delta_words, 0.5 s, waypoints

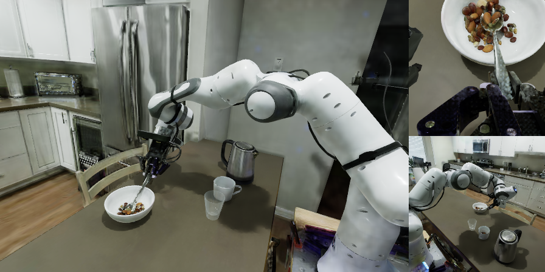R -186 447 676, -19 77 -61, -95 1 30, 19. Camera 530, 3 34 94, 100 -8 0

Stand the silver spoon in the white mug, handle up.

R right 9 up 56 away 23 tipnear 8 tipleft 3 close 19
